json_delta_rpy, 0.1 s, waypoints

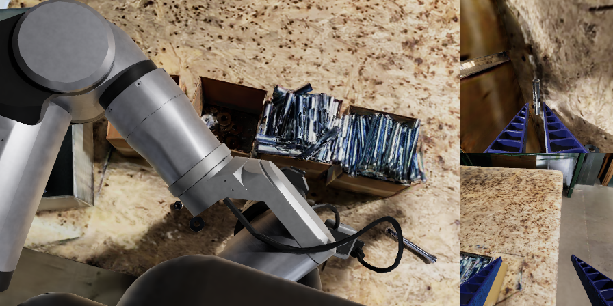R 437 -313 199, 78 23 -59, 26 -96 -2, 103. L 277 -34 43, 37 -6 -93, -92 12 -37, 22. Camera 148 6 737, 24 7 -97, 29 -96 0

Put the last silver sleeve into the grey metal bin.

{"left": {"position": {"x": 9.6, "y": -4.3, "z": -25.7}, "rotation": {"roll": 0.1, "pitch": 0.7, "yaw": 0.8}, "grip": 0.20}}
